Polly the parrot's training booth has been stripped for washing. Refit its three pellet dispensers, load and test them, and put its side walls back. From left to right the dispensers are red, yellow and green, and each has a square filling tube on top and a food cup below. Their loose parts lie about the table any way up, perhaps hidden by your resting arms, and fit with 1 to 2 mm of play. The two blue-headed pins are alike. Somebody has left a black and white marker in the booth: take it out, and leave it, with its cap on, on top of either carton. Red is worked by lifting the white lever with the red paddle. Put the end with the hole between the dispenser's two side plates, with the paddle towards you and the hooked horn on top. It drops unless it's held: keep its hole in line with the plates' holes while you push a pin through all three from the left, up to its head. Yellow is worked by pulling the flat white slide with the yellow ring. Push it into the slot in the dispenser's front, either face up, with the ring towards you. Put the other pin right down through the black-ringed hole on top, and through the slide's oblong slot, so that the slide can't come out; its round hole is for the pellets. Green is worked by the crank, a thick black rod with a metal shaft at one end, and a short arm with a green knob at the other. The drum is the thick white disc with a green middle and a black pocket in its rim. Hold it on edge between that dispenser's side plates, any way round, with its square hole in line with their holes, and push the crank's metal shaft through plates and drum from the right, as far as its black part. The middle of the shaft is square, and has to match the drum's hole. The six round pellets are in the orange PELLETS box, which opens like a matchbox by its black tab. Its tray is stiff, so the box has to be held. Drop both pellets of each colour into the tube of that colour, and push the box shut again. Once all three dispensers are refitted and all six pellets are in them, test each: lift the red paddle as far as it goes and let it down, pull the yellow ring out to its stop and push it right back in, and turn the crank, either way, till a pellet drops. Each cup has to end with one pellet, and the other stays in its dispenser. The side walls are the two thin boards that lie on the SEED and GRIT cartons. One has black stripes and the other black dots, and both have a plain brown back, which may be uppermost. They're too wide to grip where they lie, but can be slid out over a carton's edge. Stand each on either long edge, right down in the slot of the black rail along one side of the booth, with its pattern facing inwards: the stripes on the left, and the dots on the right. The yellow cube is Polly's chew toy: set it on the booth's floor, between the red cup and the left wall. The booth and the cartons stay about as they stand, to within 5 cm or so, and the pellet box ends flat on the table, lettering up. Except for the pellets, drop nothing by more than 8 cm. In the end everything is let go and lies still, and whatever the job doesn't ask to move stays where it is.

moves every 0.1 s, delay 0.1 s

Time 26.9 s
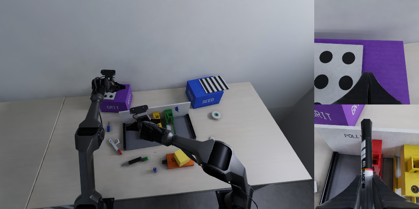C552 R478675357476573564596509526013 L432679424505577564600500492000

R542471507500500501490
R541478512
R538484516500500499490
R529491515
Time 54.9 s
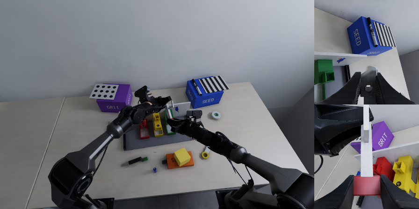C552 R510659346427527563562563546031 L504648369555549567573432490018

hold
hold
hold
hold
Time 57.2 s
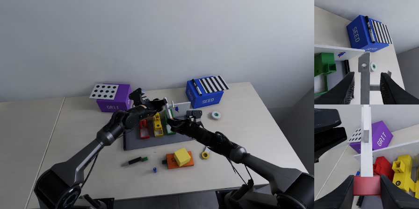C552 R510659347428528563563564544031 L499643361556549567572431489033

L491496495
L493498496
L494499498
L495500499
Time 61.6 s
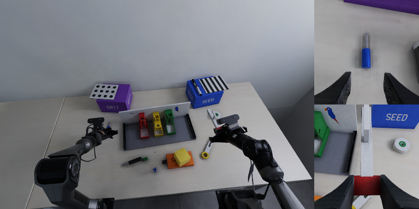C552 R567670339481570569596500527031 L419703362492576564599501512042

R499504495498501502490 L499504501
R499504495 L499503501
R499504495498501502490 L499503501
R499504495498501502490 L499504501
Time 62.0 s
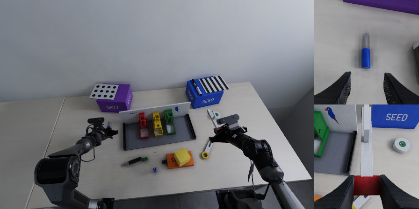C552 R567670339481570569596500527031 L419703362492576564599501511042

R499504495 L499504501
R499503497 L499503500
R499501498 L499503500
L499503501
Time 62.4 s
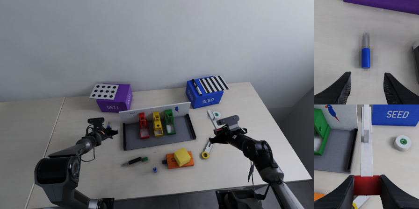C552 R567671338481571568596501526031 L419703362492576564599501511042

L499503501
L499503501
L499503501
L498511508
L498518515
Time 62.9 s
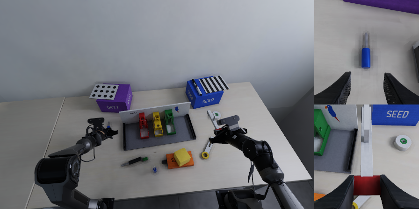C552 R567671338481571568597502526031 L419705362492577564599501512042

L498521520
L498517522
L498513520
L499511518
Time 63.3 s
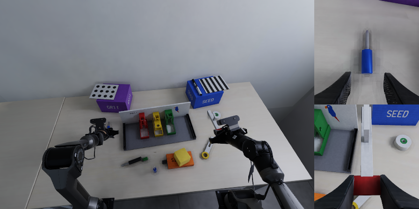C552 R567671338481571568597502526031 L418712367491578563599501512042

L499508516
L499506513
L499505511
L499504511
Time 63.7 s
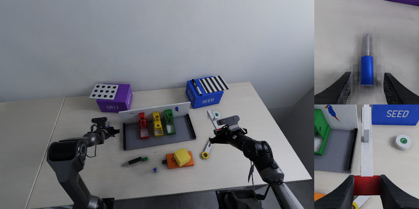C552 R567671338481571568597502526031 L418716370491577563599501512042

L500504511
L500502509
L500501508
L500501508
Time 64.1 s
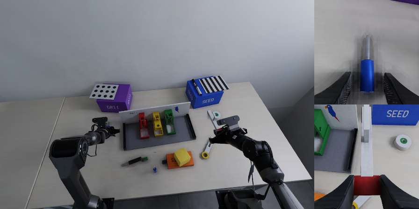C552 R567671338481571568597502526031 L418718371491577563599501512042

L500500508
L500499506
L500498505
L500498505
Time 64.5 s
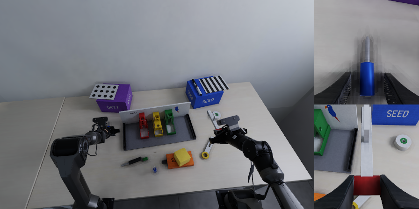C552 R567671338481571568597502526031 L418718372491577563599501512042

L500498504
L500498504
L500498504
L500498504
L500498504
L500498504
L500498504
L500498504
L500499503
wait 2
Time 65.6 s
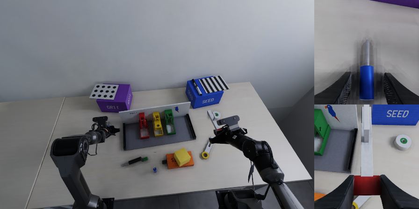C552 R567671338481571568597502526031 L418718373491577564599501512042

hold
L500499501500499499460
L500499500500499499460
L500500500500500500473
L500500499500500500485
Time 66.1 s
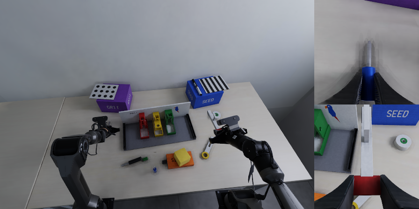C552 R567671338481571568597502526031 L418718373491577564599500513015

L500500499500500500485
L500500499500500500485
L500495499
L500489499
L500481499
L500475499
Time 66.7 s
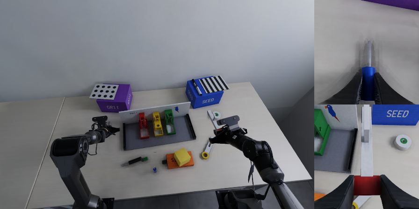C552 R567671338481571568597502526031 L418716373491577564599500513015

L500476499
L499480499
L499488499
L500493499
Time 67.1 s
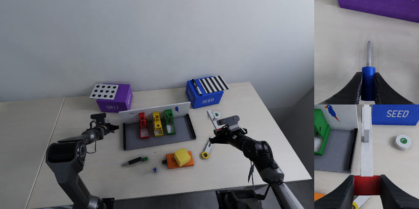C552 R567671338481571568597502526031 L417710373491576564599500513015

L500495499
L500496499
L500496499
L501496499
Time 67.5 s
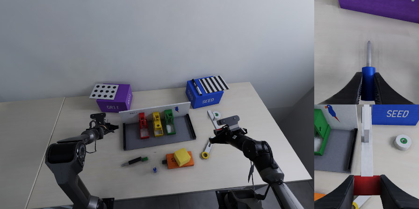C552 R567671338481571568597502526031 L417710373491577564599500513016

L500496499
L500496499
L500496499
L500496499
L500496499
L500496499
L500496499
L500498499
hold
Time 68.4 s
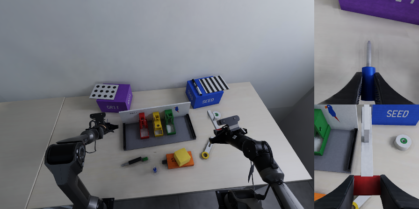C552 R567671338481571568597502526031 L417709373491576564599500513016

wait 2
R489497501501498500490 L499491495502502503490
R478494501501495501490 L498482490504504505490
R460486501504491501490 L497467479508508510490
R447477502507489502490 L496457471512511514490
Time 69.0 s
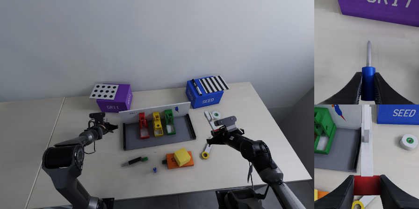C552 R560671336476571566595503531031 L417703370491574567600505509016

R435470498509488505490 L498453474516517520490
R429469494510487507490 L501455481517521524490
R425478487508486508490 L508466496516526526490
R423487483506486508490 L514475506514529526490
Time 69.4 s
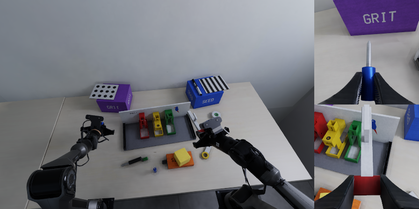C552 R538662332461563567589506546031 L418687363490559580595528491016

R423501476502486507490 L523484510513532525490
R424509472500486506490 L530488509511534522490
R427522482498490503490 L538495503509535519490
R429533493497495499490 L542501498507536518490
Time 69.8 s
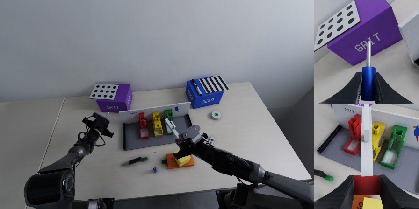C552 R514668323449563559580510559031 L427682366507547588574556464016

R437544511496501496490 L545509491504538515490
R446552524496505494490 L546515485501539514490
R456559529495507493490 L543531491496539511490
R462564529495507492490 L540544500493538509490
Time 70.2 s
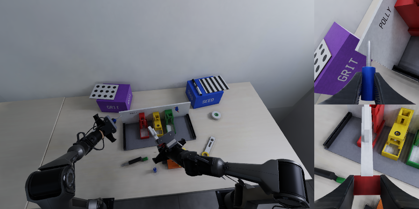C552 R496686327457570557583507555031 L441686363534549580541569440016

R471562525496507494490 L529554508490532506490
R478558522497506495490 L520558511488526503490
R485542522498504497490 L517547508490517501490
R489528523499503498490 L519535505492511499490
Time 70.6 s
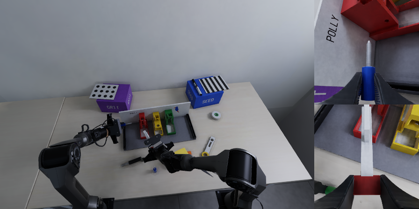C552 R488706332466576555587504549031 L448703366553560560515563424016

R492512524 L521519502495506499490
R494504524 L524509501497503498490
R496499517 L518504499497501498490
R498499510 L510505499497500498490
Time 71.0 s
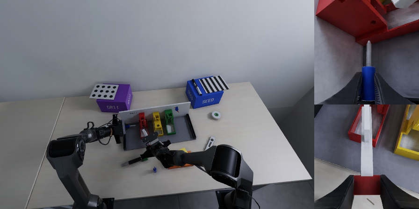C552 R486709339467577555588504547031 L454707367556561555511561422016

R499500505 L504505500498499499490
R499501504 L503505499
R499500504 L503505499
R499500504 L503505499
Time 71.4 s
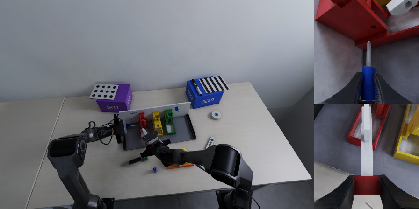C552 R486709339467577555588504547031 L454707367556561556511561422016

R499500504 L503505498
R499500504 L503505498
R499500504 L503505498
R499500503 L503505498
L503505498
L502505499
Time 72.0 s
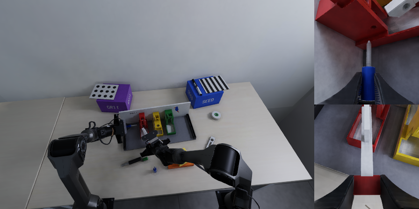C552 R486709340467577555588503547031 L454707367556561556512561421016

L501504499
L501502499
hold
hold
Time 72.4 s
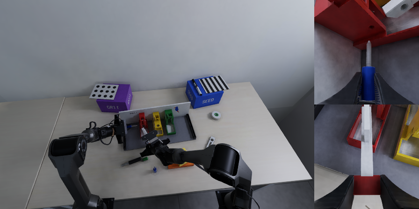C552 R486709340467576555588503548031 L455708367557561555512560421016

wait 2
R500500502
R500500505
R500500506
R500500506
R500501506
R499501506
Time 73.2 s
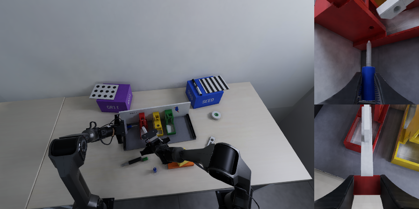C552 R486709342468576556588502547031 L455708367557561555512560421016

R499500503
R498500501
R500500500
R502500499
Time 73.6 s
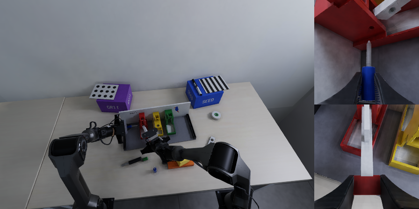C552 R486710344468577556588502547031 L455708367557561555512560421016

R503500499
R505500499
R505500499
R504499499
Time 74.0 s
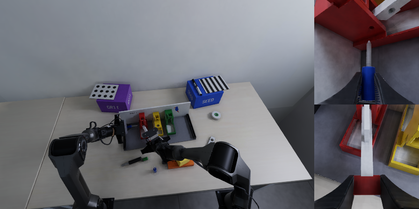C552 R487710344468577555588503548031 L455708367557561555512560421016

R504499499
R504498498
R504499498
R504498499
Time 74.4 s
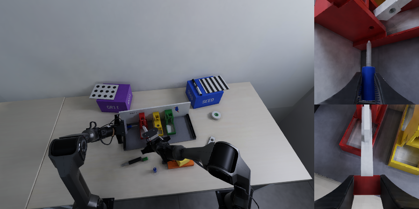C552 R487710344467577555588503548031 L455708367557561555512560421016

R504498499
R503498499
R503498499
R503498499
R503498499
R503498499
R503498499
R504498499
R503499499
R503499500
R502500500
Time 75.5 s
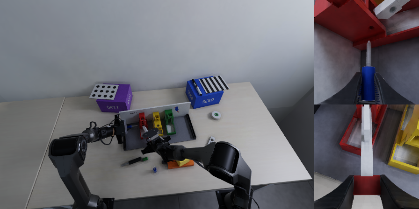C552 R487710343467577555588503548031 L455708367557561555512560421016

R502500500
R502500500
R502499500
R503500500
R502500500
R502500500
R502500500
R502500500
R502500501
R502500502
R501500503
R501500503
R501499503
R501499503
R499499503501502500490
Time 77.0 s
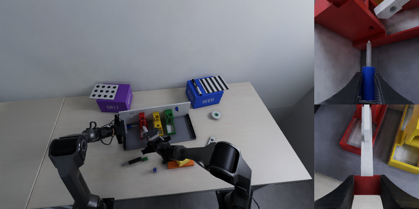C552 R487710344467577555587503549031 L455708367557561555512560421016

R497499502501504500490
R495499502500506501490
R494499501500507500490
R494501501500508500490
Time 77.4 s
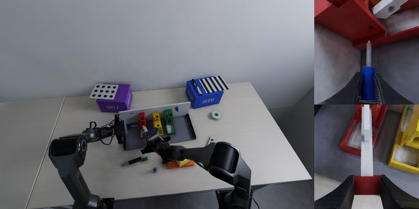C552 R486709344468576556589504546031 L455708367557561555512560421016

R494502500500508500490
R495502500500508500490
R495502500500508499490
R494501500500508499490
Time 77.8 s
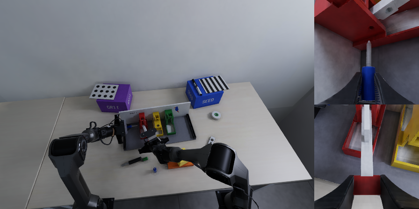C552 R484709343472576559592504540031 L455708367557561555512560421016

R494501499500508499490
R495502499500508499490
R495502499500507500490
R495502500499507500490
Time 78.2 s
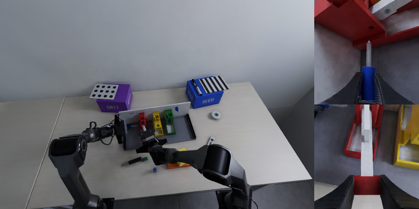C552 R482709343476576561594503533031 L455708367557561555512560421016

R494502500499507500490
R494502501500507499490
R495503501500507499490
R495503501500506499490
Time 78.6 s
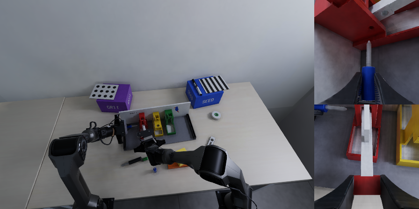C552 R481709343480576562596504527031 L455708367557561555512560421016

R495503500499507499490
R494502500499507499490
R494502500499506499490
R495503500500506499490
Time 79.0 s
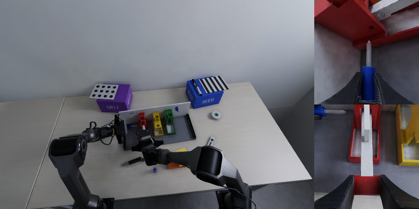C552 R479709344483576563598505520031 L455708367557561555512560421016

R495503500500506498490
R496503499500504498490
R497503499
R498503499
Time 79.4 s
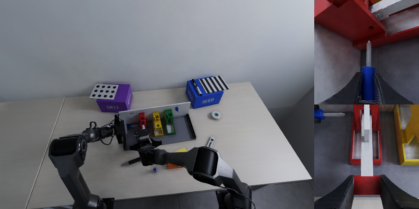C552 R478709344487576564599504516031 L455708367557561555512560421016

R499503499
R499503499
R499503499
R499503499
R499503499
R499503499
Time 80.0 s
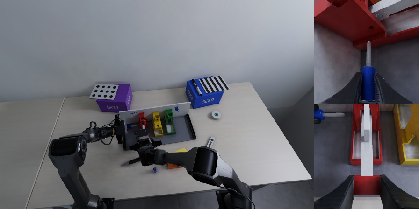C552 R477709344487576564599504515031 L455708367557561555512560421016

R499502499
R500502499
hold
hold
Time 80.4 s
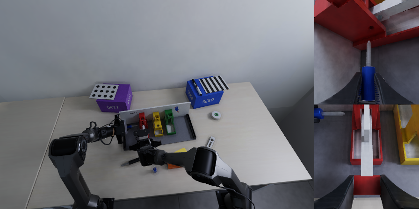C552 R477709344488576564599503515031 L455708367557561555512560421016

R499501502 L502500500
R499501505501500500490 L504500499
R499501507 L506500499499500499490
R498500510502500501490 L507500499
R498499512503499501490 L507500499
R498499513503499501490 L506500499
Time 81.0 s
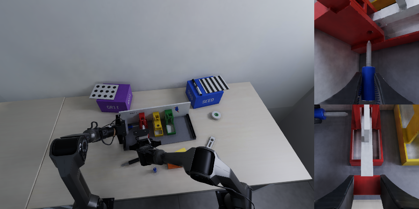C552 R477711346489575565599502515031 L457708367557561554512559420016

R498498510 L504500499
R498498507
R498497505
R499497505
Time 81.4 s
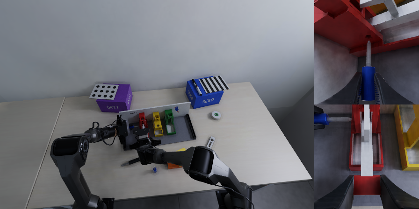C552 R477711347488575565599502515031 L458708367557562554513559420016

R499497505
R499497505
R499497505
R499497504
R499498503
R499498502
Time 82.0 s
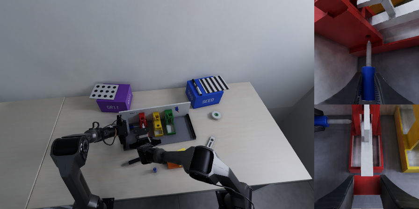C552 R477711348488574566599503515031 L458708367557562554513559420016

R499498501
R499498501
R499498501
R499498501
R499499501
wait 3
R499498500 L501499500500499499490
R499498500 L501499501
R499498500
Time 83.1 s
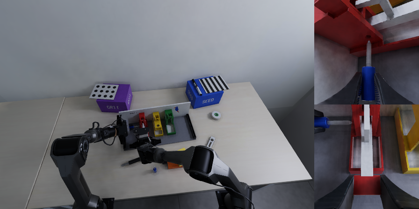C552 R477711348488574566599503515031 L458708367557561555513559420016

hold
R499498500
hold
hold
hold
hold
R499498500
R499497500
R499497500
R500498500
R500498500
R500498500
R500498500
R500498500
R500498500
R500498500
R500498500
R500498500
R500498500
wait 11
L502499500
L504499500
L505499500
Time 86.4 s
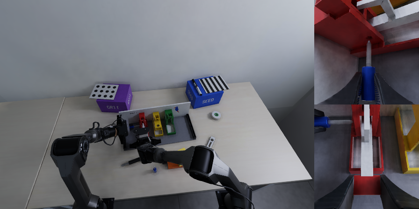C552 R477710348488574566599503515031 L459708367557561555514559420016

L506499500
L505499501
L505500501
L505499501
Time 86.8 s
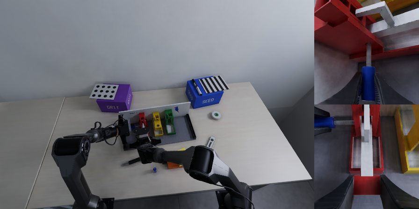C552 R477710348488574566599503515031 L461708367557561555514558420016

L506499501
L506499501
L506499501
L506499501
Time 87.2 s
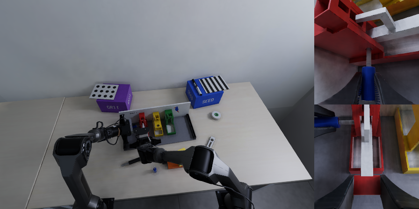C552 R477710348488574566599503515031 L463708367557561555514558420016

L507499501
L507499500
L508499500
L508499500
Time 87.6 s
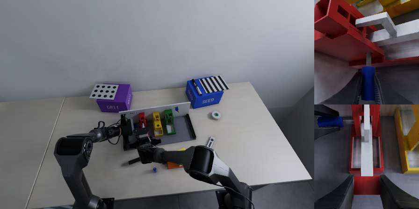C552 R477710348488574566599503515031 L464708368556562555514558420016

L509499500
L509499500
L509499501
L507499500
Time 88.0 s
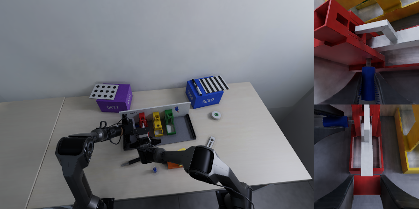C552 R477710348488574566599503515031 L466708368556562555514559420016

L505499500
L503499500
L503499500
L503499500
L503499500
L503499500
L503500500
L503499500
L502499500
L502499500
L502499500
L502499500
L502499500
L502499500
L502499500
L502499500
L504499500
L506499500
L508499500
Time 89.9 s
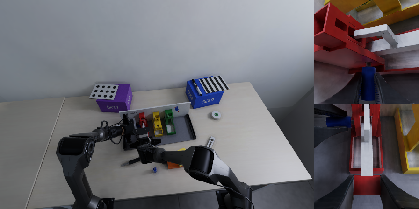C552 R477710348488574566599503515031 L467708368556562555514559420016

L509499500
L506500500
L503499500
L502499499
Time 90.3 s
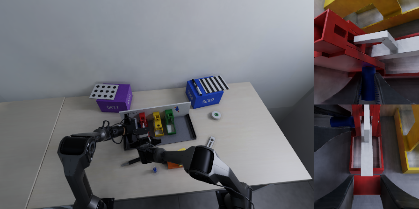C552 R477710348488574566599503515031 L469708368556562555514559420016

L502500499
L502499500
L502499499
R498500500500499500516 L502499499501501499515
R498500500500499500516 L502499499501501499515
R499501500500499500512 L502500499501501500512
